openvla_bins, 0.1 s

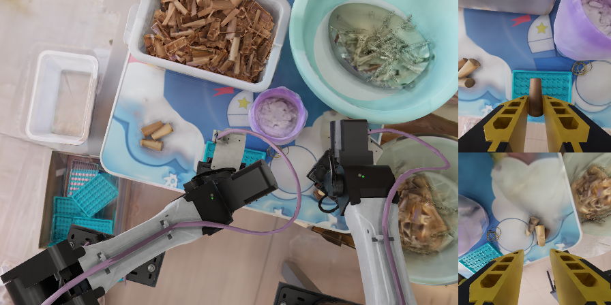R 202 52 865, 6 2 100, 78 62 -6, 37. L -6 27 895, 7 -33 94, 99 15 -2, 20. Camera 963, 0 -9 -100

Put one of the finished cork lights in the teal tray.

128 128 128 128 128 128 100 134 131 129 128 129 131 22
